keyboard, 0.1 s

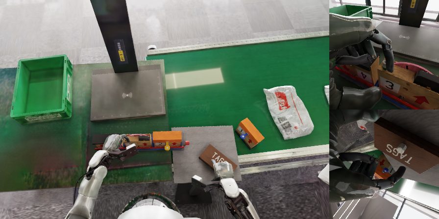R 241 1204 220, 8 100 3, -15 -2 99, 89, tips 23 95 128, 21 198 117, 2 108 56, -15 114 66, -36 110 60. L -192 1146 356, 52 84 15, -6 21 -98, 23, tips 21 -115 121, 23 -147 125, 2 -109 60, -15 -115 69, -37 -114 64. Camera 1300, -1 90 43, 100 1 0

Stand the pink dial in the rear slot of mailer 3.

R> z2 L> a1 f4 s5 i1 l1 z4
